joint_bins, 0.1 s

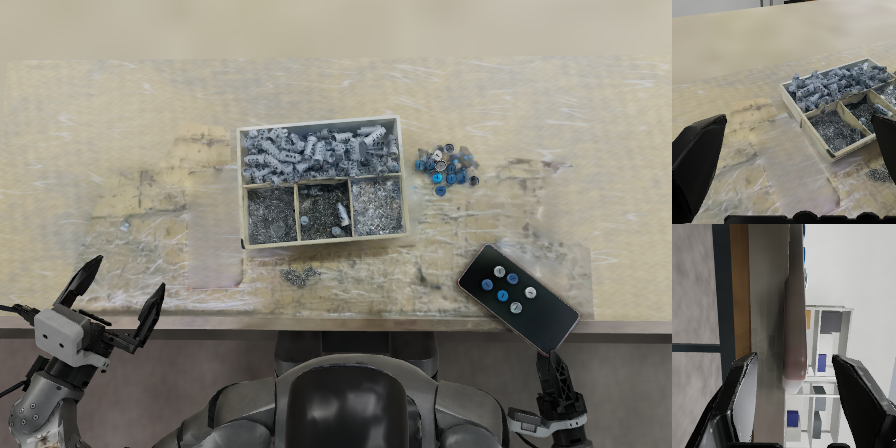R joints 55 -29 -36 14 -95 -57 -79, 52 -304 7, 98 21 0, 0 1 100, 43. L joints 52 65 115 -22 -87 71 -48, 164 277 227, 88 -37 -29, -38 -93 3, 82. Camera 151 4 860, 13 3 -99, 1 -100 -3

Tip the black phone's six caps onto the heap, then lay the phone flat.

129 121 135 128 134 134 129 117 128 128 128 128 128 128 128 255
